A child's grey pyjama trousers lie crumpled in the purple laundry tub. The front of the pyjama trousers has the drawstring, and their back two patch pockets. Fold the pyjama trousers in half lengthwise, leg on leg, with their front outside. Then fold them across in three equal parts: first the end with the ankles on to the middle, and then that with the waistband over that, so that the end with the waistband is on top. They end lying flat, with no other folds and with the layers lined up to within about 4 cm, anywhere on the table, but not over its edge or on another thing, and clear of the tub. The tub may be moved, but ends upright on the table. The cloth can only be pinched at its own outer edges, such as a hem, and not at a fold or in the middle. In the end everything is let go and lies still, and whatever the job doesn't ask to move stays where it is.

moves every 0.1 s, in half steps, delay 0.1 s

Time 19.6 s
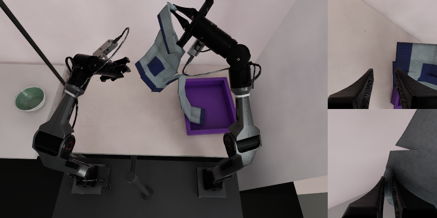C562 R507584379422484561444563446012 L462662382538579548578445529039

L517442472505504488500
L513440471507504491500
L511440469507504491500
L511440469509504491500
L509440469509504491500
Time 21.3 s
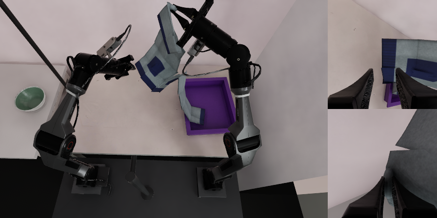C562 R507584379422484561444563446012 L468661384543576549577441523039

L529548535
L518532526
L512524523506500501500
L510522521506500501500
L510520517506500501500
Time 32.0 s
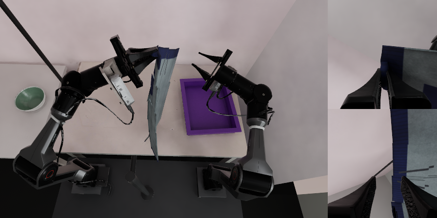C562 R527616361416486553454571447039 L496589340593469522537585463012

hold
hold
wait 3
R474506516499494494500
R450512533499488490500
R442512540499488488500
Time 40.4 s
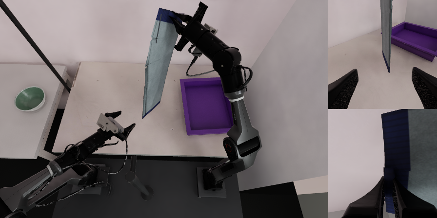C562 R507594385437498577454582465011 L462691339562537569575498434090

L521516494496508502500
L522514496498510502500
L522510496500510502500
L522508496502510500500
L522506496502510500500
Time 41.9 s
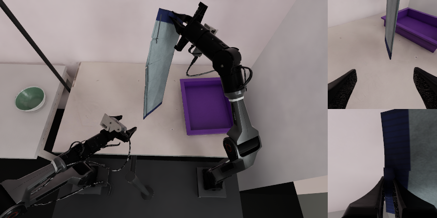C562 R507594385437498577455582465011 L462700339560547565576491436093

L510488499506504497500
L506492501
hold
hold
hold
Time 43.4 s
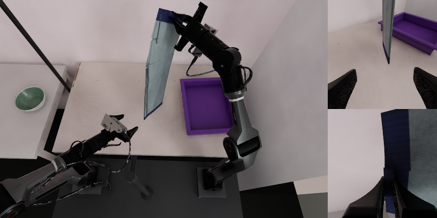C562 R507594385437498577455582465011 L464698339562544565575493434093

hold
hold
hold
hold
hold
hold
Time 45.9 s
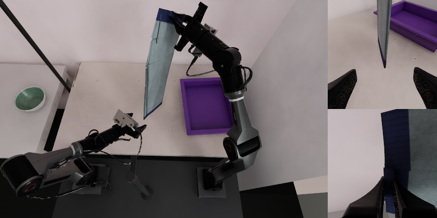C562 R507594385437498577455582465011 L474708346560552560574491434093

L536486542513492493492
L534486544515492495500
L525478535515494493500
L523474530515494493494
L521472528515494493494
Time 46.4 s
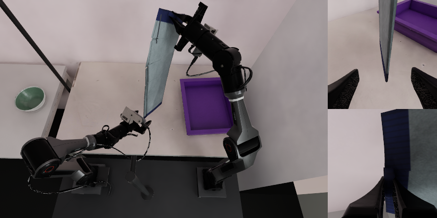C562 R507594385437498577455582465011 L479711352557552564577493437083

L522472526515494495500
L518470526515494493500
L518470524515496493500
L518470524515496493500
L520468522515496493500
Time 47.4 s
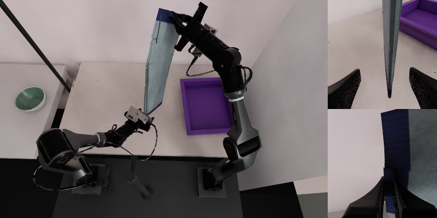C562 R507594385437498577455582465011 L481714357551551569581499441066

L511462507511502491460
L509464507509500493460
L508472505507502495467
L504482502504502496486
L502492500502500498489
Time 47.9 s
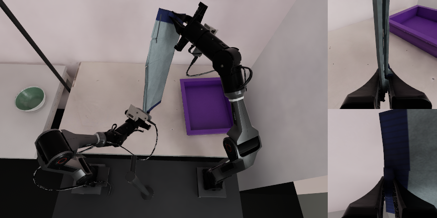C562 R507594385437498577455582465011 L483710358553546571580498441012

L500496500500500498489
L498498500500500500489
hold
hold
hold
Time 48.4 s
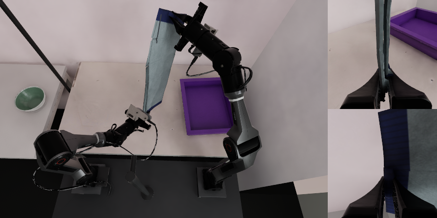C562 R507594385437498577455582465011 L483709358554545571580498440012

hold
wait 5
L500500500500500500518
L500498500500500502518
L502492502500500500521
L502488504500500500510
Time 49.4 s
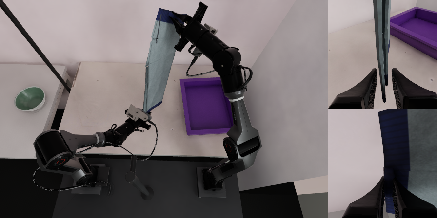C562 R507594385437498577455582465011 L483709357554546571580499440033

L503482506500500498509
L503478508500498498505
L503484508
L501492506
L500498504
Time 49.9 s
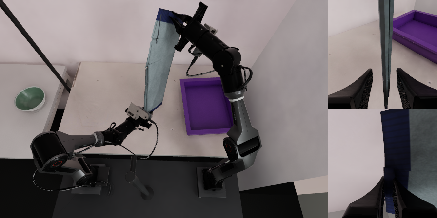C562 R507594385437498577455582465011 L484706358555545571579499439041

L498500504
L500500504
hold
hold
hold
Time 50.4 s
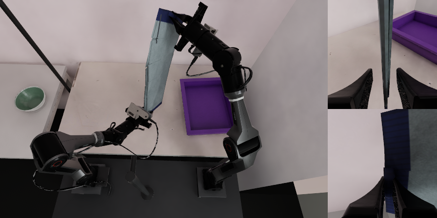C562 R507594385437498577455582465011 L484706358554545571580498440041

hold
hold
hold
hold
hold
hold
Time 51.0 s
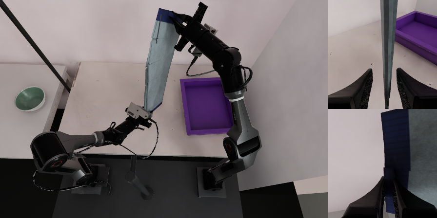C562 R507594385437498577455582465011 L484706359554545571580498440041

hold
L502500498500502500489
L504500496500502500489
L504502496500502500464
L504500496500502500469
L504500496500502500484
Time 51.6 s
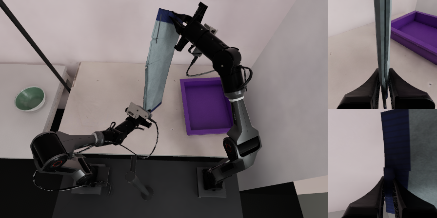C562 R507594385437498577455582465011 L484706359554545571580498440014

L502500496500500500489
L502500496500500500489
L502500498500502500489
hold
hold
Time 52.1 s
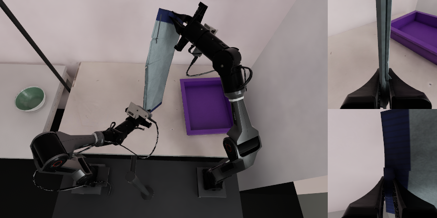C562 R507594385437498577455582465011 L484706359554545571580498440012

hold
hold
hold
hold
hold
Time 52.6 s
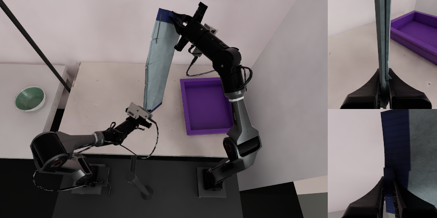C562 R507594385437498577455582465011 L484706358555545571580498440012

hold
R498514482499496492490 L479500512509506511490
R495526465499492486490 L457502524516512524490
R495536451500488480490 L441504530523516534490
R498536441502486480490 L435504528522518538490
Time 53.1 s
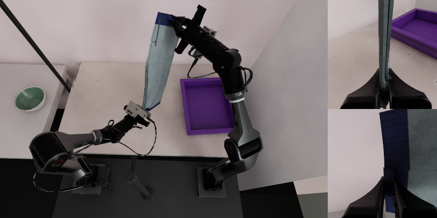C562 R507597383435502576459584463011 L481706361554545571577507437012

R498534438504486480490 L433502527522518540490
R496536439504486480490 L433502529522516540490
R494540441504486480490 L431502529522516540490
R494542443504486480490 L431504529520514540490
R492554443504486480490 L431504531518514538490
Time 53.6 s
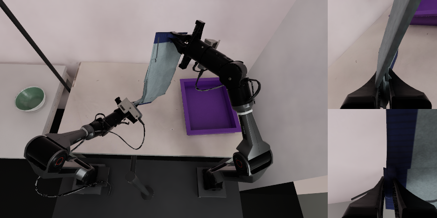C562 R507603371429508570474589463012 L467707369550549571561539431012

R490564441502486478490 L430502533518512538490
R489576445500486478490 L434500534515508534490
R489582451498486478490 L440498534513506529490
R488578459498488480490 L449500531510504523490
R488582463498488480490 L451504529506502521490
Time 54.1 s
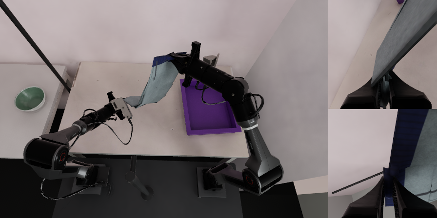C562 R506616359425518564492593464012 L452707375543553573538562431012

R488586463496488480490 L451504529506500521490
R489590465496490478490 L447504531506500521490
R490566475497492486490 L459504524503498514490
R492568477498492484490 L459504524503498514490
R492578475500492482490 L455504528503498514490
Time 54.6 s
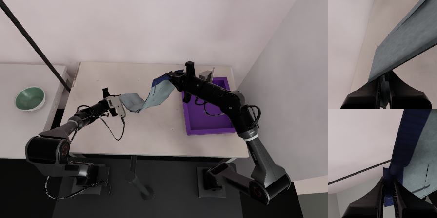C562 R506630351424527559504593463012 L445708380539556573524570433012

R491592467498490480490 L444504533504496517490
R492574477498494484490 L457504524503494512490
R492574477500494484490 L457504524503496512490
R492580475500492482490 L451504527503496514490
R493594469500490480490 L443504530504496519490
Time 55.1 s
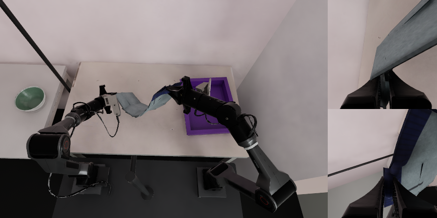C562 R505641345424533556514592464012 L438708384535558573514574434012

R494576479500492484490 L455504524503494512490
R494578481500494484490 L458504522503494512490
R494584479500494484490 L455506524503494514490
R492600475498492480490 L449508527502496516490
R494580483498494484490 L458506520501494510490
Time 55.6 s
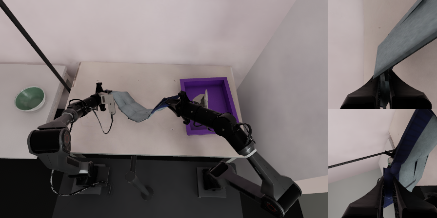C562 R505655339424538553523591466012 L431710388531560574502577436012

R493580487498494484490 L460508518501494510490
R495588487498494482490 L462508518501496510490
R496604483498494480490 L460510522501496514490
R495584487498496484490 L466506517501494510490
R497584488498496484490 L466508517501494510490
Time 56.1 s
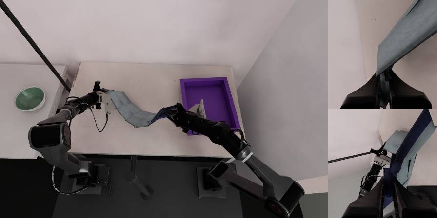C562 R504669335426544550530589466012 L426712390528562573491577437012

R497590488498496482490 L462510516501494510490
R498606484496496480490 L458512518501494512490
R497586488496496481490 L464508515501492508490
R497586490494496483490 L468508515501494508490
R497596490494496481490 L466512517501496510490
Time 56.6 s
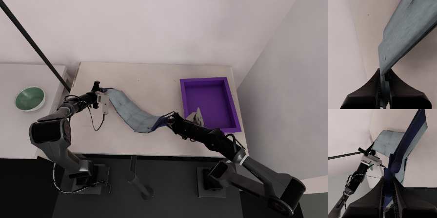C562 R504683332428549549536587467012 L422715392527564572481576438012

R497614488492496477490 L464516517501496512490
R497596490492496479490 L469510513501494510490
R497596490492496479490 L471514513501494510490
R497604490490498477490 L473520513501496510490
R499614490490498475490 L471524513499496512490
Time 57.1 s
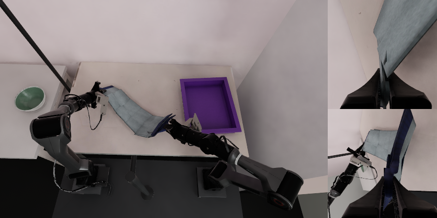C562 R504697331432555548543583465012 L420719394526567570470574440012

R501596490490498477490 L471518511499494508490
R503586490492496479490 L473514511499492506490
R503580490494496479490 L475516510499492506490
R505578488494496479490 L479516508499492506490
R505570488494496481490 L479512506499492506490
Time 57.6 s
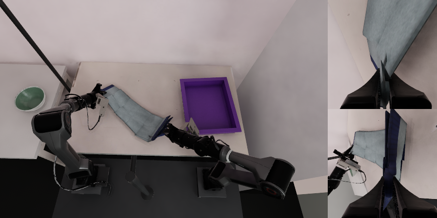C562 R503709331437562547548579461012 L419724394526569567462571441012

R505564488494496481490 L479508508500490504490
R505558486494496483490 L479506508500490502490
R507554487494494483490 L479506508500488502490
R508554485494494483490 L479504508500488502490
R508554485494494483490 L479504508500488502490
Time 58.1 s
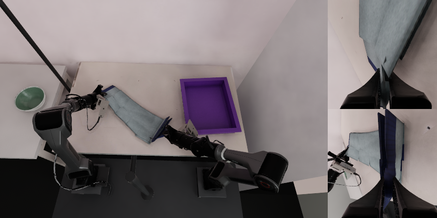C562 R503714331439564547550577460012 L419726394526570566459570442012

R510554485494494483490 L479504508500488502490
R510548485493494485490 L481500508500488502490
R510540483495494487490 L481498508500486500490
R508536483495492487490 L481496508500486500490
R508536483495492487490 L481496506500486500490
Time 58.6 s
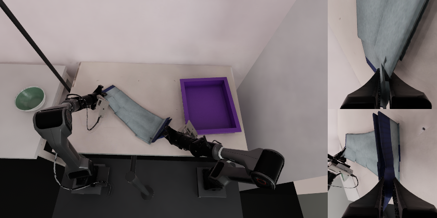C562 R503716331441565547551576459012 L419727394526571566458570442012

R508534483495492487490 L481496506500486500490
R510534485495492487490 L483496504500488500490
R507528487495494489490 L487496505500490500490
R505520490497496492490 L494496501500494500490
R505512492496498496490 L498496502
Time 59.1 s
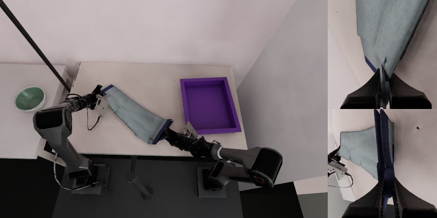C562 R504720330442568545555573460012 L417728395523571566461569439012

R502506496 L500496500
R502504498 L500496500
hold
hold
hold
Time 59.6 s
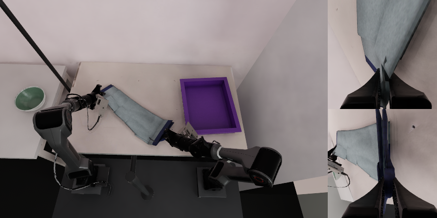C562 R504721329443569544556572459012 L416727395522571567461569439012

hold
hold
L502498502502500500514
L504494504504500498511
L504492504506500501529
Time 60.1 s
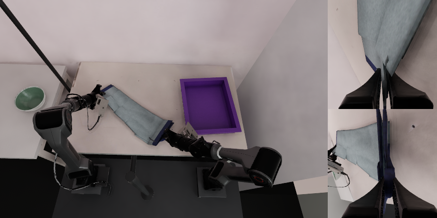C562 R504721329443570543556572459012 L416727395522571567462569439018

L506492505508500501521
L503492506510500503531
L497496506508498503522
L479492514509490507522
L462488520509484509513
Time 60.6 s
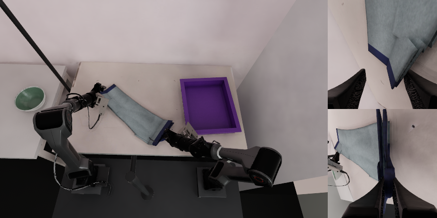C562 R504721329443570543556572459012 L415724398518566573462573443070

L443484526509474511506
L432476533509466511500
L451478527507476507500
L457478526502472504500
L461476528500468502500
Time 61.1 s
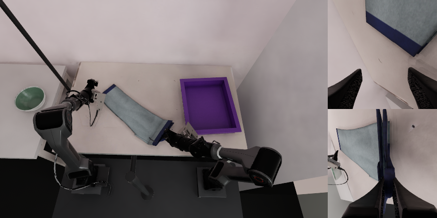C562 R504721329443570543556572459012 L404722402500564576469573439076

L471478525494462497500
L482482520489462491500
L499490512482464482500
L509494507480468476500
L518500504479474472500
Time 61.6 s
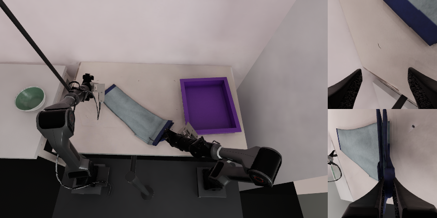C562 R504721329443570543556572459012 L399718406483572568492568427076

L522506502479480468500
L522508502479484466500
L520508502479484464500
L516506502481484464500
L512506499481482464500
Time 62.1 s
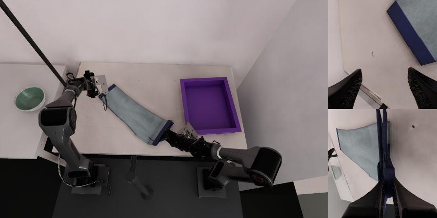C562 R504721329443570544556572459012 L405719405494586551525551418076

L514506499483482464500
L514508499483480464500
L516508498481474466500
L517508496481470466500
L519510494481468468500
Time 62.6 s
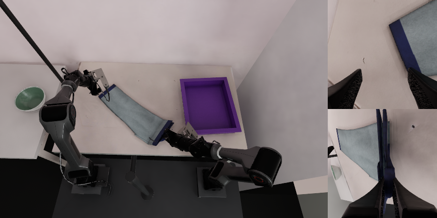C562 R504721329443570544556572459012 L408720405508590542547534418076

L521512492479466470500
L521514488478466474489
L521514486480470480489
L521514486483476484495
L519512488485482488491
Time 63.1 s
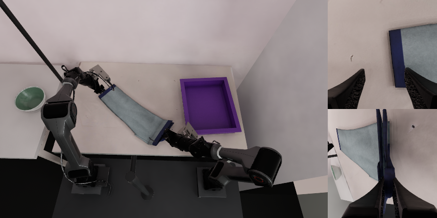C562 R504721329443570544556572459012 L412722404515593533572512432066

L517512488485484490491
L515512487485484490495
L516512485487484493500
L511510487488490495500
L505508488492496497500
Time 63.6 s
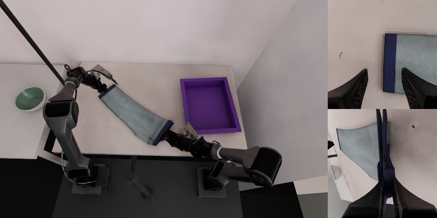C562 R504721329443570544556572459012 L416724403518594528581502442057

L501506490494502499500
L501506492
L501506492
L499504494
L499504494
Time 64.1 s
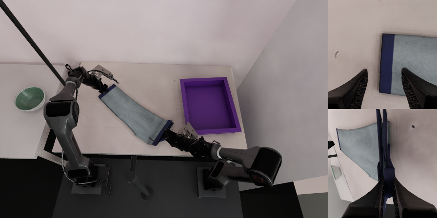C562 R504721329443570544556572459012 L417724402519595526581500442057

L498502496
hold
hold
hold
hold
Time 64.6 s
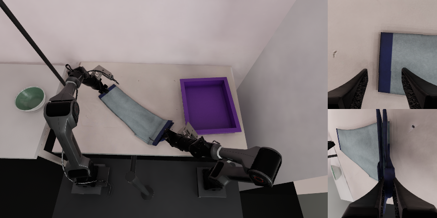C562 R504721329443570544556572459012 L417724401519595526580500441057

hold
L502504504
L503508508500502502500
L507510511
L509510511500504500492
L511510513500504500492
L513510513502506500500
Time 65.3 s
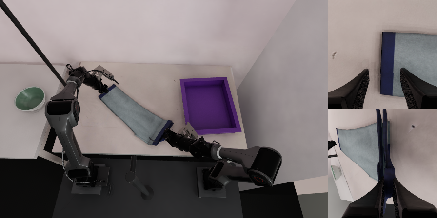C562 R504721329443570544556572459012 L416726403518595525580500440051

L515510514502506500495
L515508514502506500495
L512506517
L512506517502504498500
L512506517
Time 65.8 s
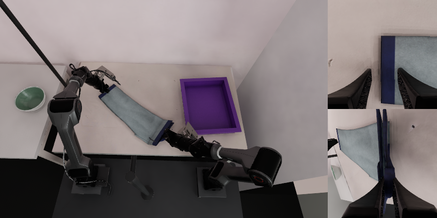C562 R504721329443570544556572459012 L418729405519595523578500437045

L515506516504504498500
L515508514504504498492
L515506514504504498492
L515504516
L514504518
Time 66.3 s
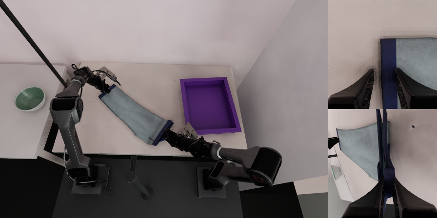C562 R504721329443570544556572459012 L419732406519596522575500434037

L513506515
L511508511504500498500
L500500500500500500500
L500500500
hold
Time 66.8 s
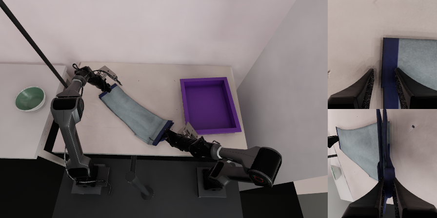C562 R504721329443570544556572459012 L420732408519595524575501434037

L504502498
L504502498500500500463
L504502498500500500463
L502502498500500500479
L500502500500500500489
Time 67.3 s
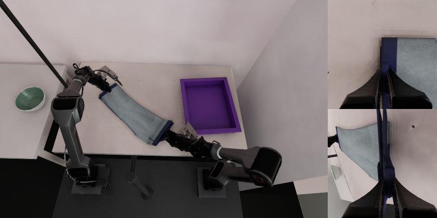C562 R504721329443570544556572459012 L420732408519595524575501434012

L500502500500500500489
L500502500500500500489
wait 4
L513460491507498511490
L526420482514496523490
L537388472521494530490
L547368471527494531490
